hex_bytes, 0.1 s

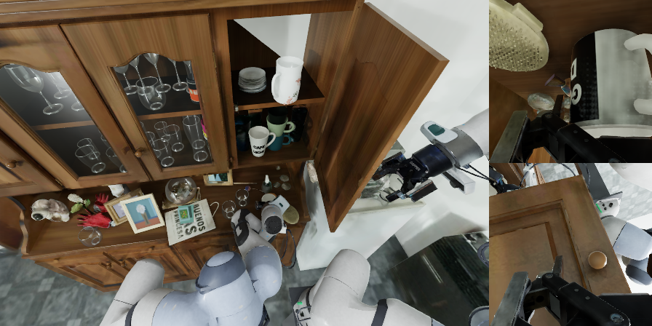R 367 518 348, -72 67 -15, -5 -26 -96, 88. L 103 1009 603, 5 70 71, -100 -1 8, 88. Camera 1069, -2 75 66, 100 3 0

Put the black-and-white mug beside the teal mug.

8008008008008008000067FE8018048008008000C5
